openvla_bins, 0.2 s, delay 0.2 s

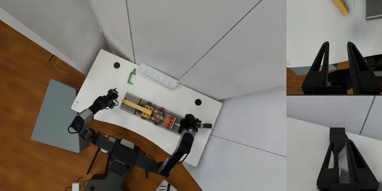R 493 248 1325, 96 14 24, -12 99 -11, 18. L -262 47 1266, -4 -3 100, 80 60 5, 31. Camera 1430, 0 -11 -99

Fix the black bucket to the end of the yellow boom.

128 128 128 128 128 128 46 128 122 139 124 129 100 79
